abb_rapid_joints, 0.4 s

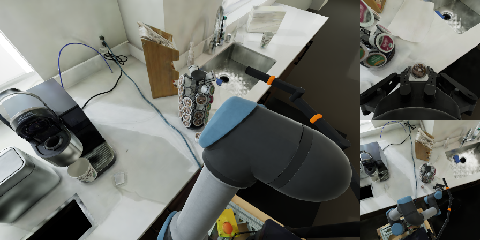R joints -269 -62 117 -166 -68 -45, 241 -594 54, 39 -32 -87, -64 -77 0, 47. Camera 151 1 817, 33 -47 -82, -81 -58 0
MoveAbsJ [-268.7,-62.4,117.0,-165.6,-67.9,-44.8], vmax, fine, tool0;
g_MoveTo 46.6;

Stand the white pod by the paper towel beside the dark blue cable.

MoveAbsJ [-268.6,-71.0,120.9,-160.8,-67.9,-44.7], vmax, fine, tool0;
g_MoveTo 6.4;
